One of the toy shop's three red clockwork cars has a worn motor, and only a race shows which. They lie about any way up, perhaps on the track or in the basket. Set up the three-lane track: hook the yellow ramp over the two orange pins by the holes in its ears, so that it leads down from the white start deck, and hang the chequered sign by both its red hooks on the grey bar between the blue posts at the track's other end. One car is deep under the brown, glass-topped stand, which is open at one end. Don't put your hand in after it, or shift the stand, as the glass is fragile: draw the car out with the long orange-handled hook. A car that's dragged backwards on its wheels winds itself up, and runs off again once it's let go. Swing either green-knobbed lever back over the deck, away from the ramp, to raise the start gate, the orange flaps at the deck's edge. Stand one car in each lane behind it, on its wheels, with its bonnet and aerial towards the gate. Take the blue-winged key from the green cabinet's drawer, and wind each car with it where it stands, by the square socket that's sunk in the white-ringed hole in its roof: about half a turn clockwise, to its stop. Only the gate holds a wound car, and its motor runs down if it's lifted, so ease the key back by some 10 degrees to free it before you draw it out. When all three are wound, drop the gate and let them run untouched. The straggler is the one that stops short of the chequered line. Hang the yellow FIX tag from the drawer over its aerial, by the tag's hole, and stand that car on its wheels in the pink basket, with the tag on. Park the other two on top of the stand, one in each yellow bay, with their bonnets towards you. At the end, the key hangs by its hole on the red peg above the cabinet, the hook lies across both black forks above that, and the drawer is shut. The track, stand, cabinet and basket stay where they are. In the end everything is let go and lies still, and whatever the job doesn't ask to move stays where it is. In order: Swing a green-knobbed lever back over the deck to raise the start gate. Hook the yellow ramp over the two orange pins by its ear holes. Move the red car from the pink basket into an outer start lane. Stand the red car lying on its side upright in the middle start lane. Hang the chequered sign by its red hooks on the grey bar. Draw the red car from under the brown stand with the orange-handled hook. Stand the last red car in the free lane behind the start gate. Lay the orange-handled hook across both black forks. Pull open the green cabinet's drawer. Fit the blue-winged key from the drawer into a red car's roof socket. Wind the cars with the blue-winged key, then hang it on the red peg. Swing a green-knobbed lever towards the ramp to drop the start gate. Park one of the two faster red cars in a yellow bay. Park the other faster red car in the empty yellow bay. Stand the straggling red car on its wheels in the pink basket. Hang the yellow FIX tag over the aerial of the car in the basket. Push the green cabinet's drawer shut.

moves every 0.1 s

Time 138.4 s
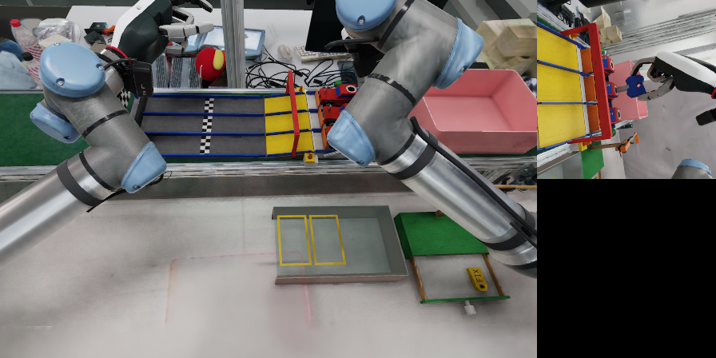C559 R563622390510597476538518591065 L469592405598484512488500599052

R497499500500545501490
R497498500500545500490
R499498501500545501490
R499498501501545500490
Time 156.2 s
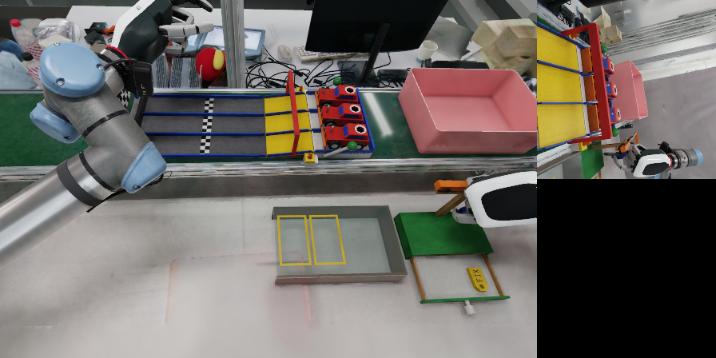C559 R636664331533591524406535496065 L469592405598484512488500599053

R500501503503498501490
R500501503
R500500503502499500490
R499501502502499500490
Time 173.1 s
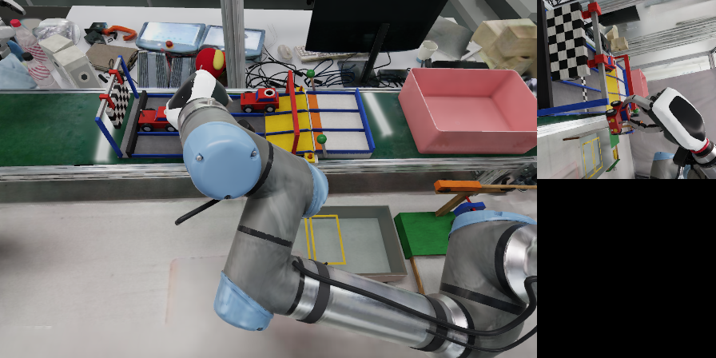C559 R474630355509599505452500588038 L377590388598484512488500599054

R565506470501471500490
R564509470501471500490
R562516471500473499490
R561520471500473500490
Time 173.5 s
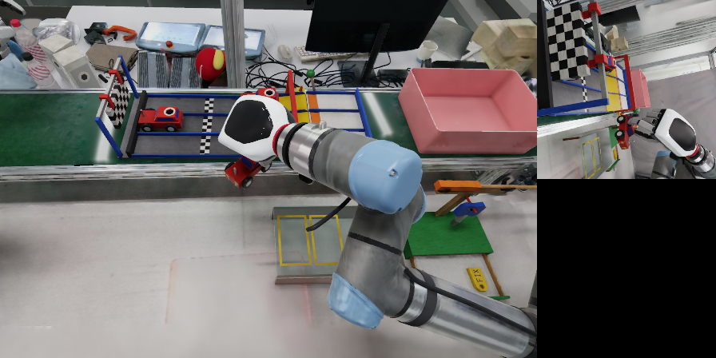C559 R495633345507599508427499568038 L377590388598484512488500599054

R559527472500474500490
R559530472500474500490
R558534473500474500490
R558536474500474500490
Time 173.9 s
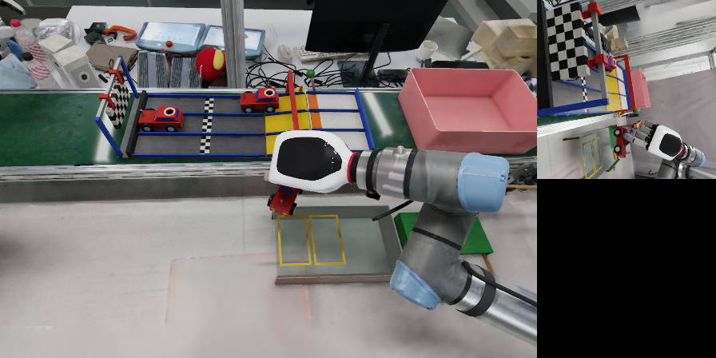C559 R520646333503599510407499536038 L377590388598484512488500599054

R558538474500474500490
R557537473501475500490
R552538476501477500490
R547540478500479500490
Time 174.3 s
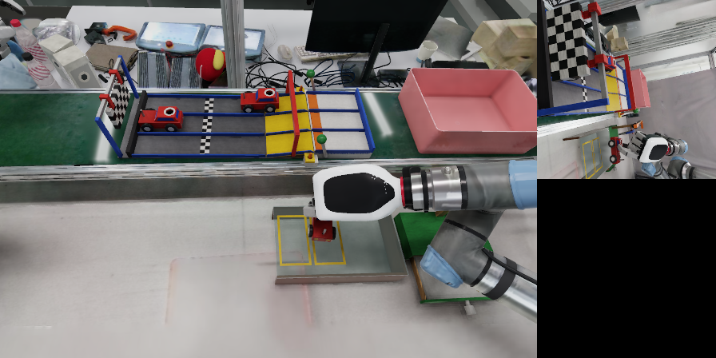C559 R540660324500599511400499506038 L377590388598484512488500599054

R529545487500487500490
R515549493500494500490
R502532498
R500514499
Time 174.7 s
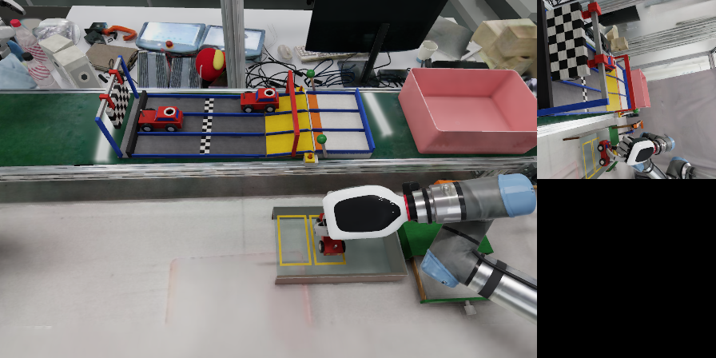C559 R546674321499599511400500497038 L377590388598484512488500599054

R498499499
R498499499
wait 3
R498506499
R499513499499500500490
R499511499
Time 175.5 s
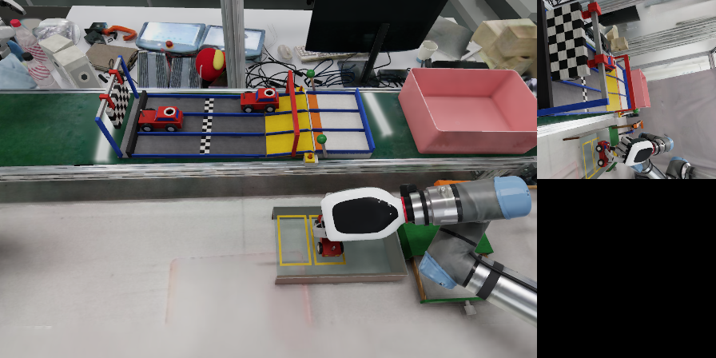C559 R546676321499599511400499497038 L377590388598484512488500599054

R500505500
hold
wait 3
R501501500500500500526
R501501500500500500526
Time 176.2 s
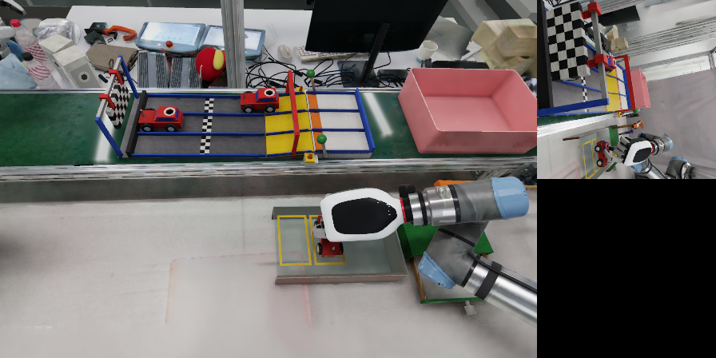C559 R546677321499599510400499497041 L377590388598484512488500599054

R500500500500500500520
R500500500500500500506
R500500500500500500506
R500500500500500500505
R500500500500500500505
R500500500500500500505
R500500500500500500505
R500500500500500500505
R500500500500500500505
R500488500500500500505
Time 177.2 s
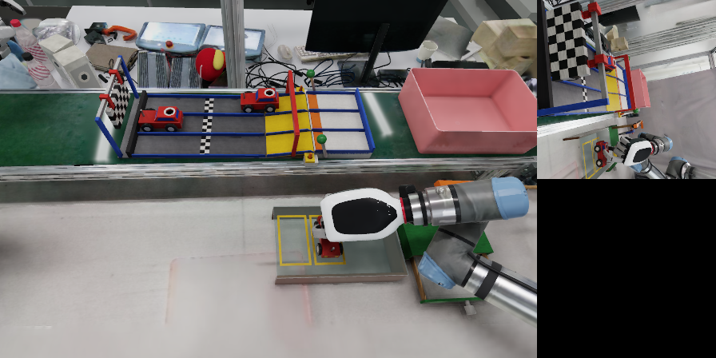C559 R545676321499599510400499497045 L377590388598484512488500599054

R500475500500500500505
R495459503500502500505
R490454507500505500505
R471456518499512501505
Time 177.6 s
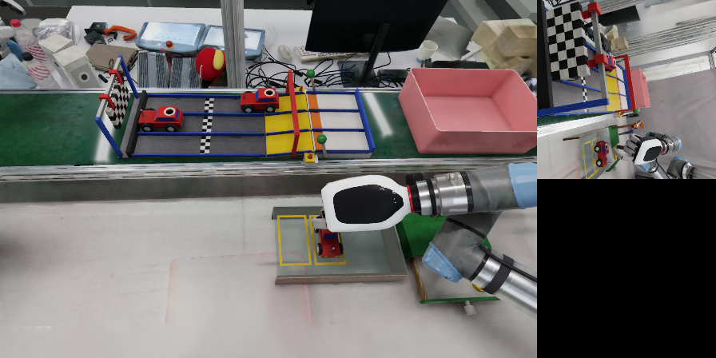C559 R543663323500600510400499501045 L377590388598484512488500599054

R456462527499518501505
R444467533499522501505
R444467532499522501505
R444467532499522502505
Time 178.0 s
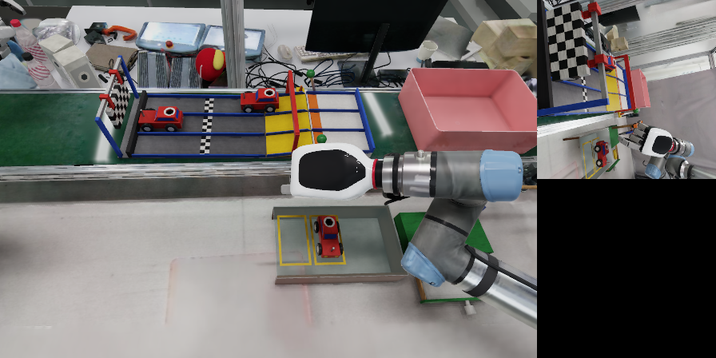C559 R524650334501600509404498528045 L377590388598484512488500599054

R444467532499522502505
R443468532499523501505
R443468532498523501505
R442471532499523501505
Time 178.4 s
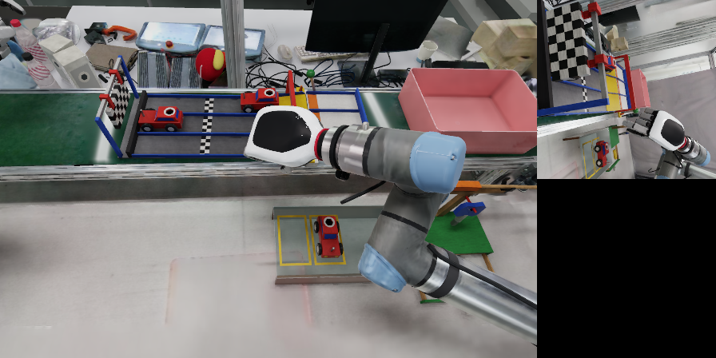C559 R503639347502600507417498555045 L377590388598484512488500599054

R442475533499522502505
R441483534499523501506
R440485534498524502506
R439491535498524501506
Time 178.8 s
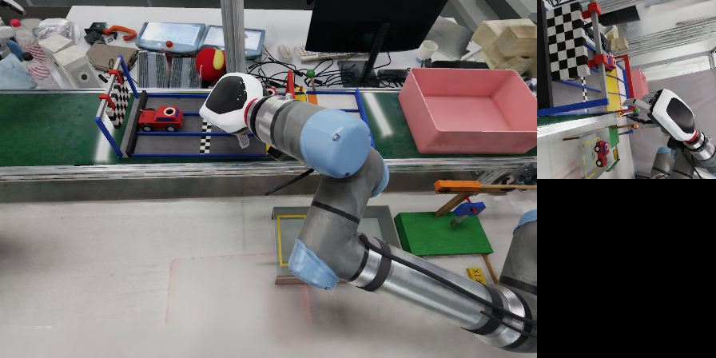C559 R481632359502600504437498578046 L377590388598484512488500599054

R438494535499524502505
R461497522499515501505
R482498508500507501505
R501500499500500500505
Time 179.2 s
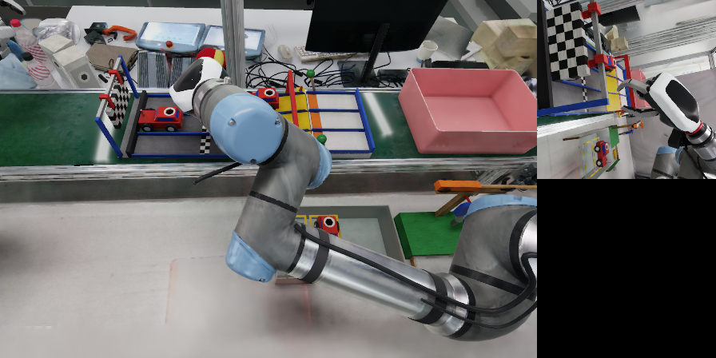C559 R469631367501600503451498587046 L377590388598484512488500599054

R501500500500500500505
R500501499500500500505
R500500500500500500505
R500499501500500500505
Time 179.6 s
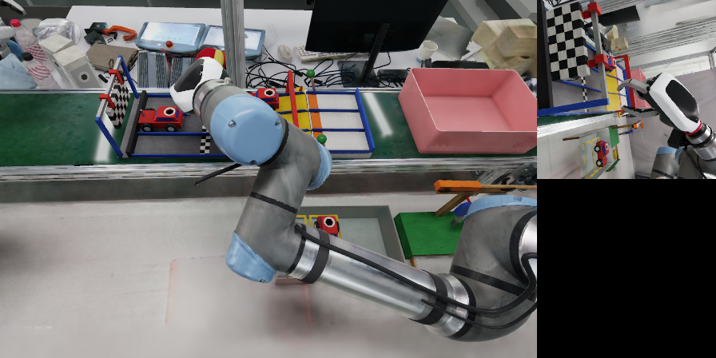C559 R469631367501600503451498587046 L377590388598484512488500599054

R500500500500500500505
R500500500500500500505
R501499501500500500505
R500500500500500500505
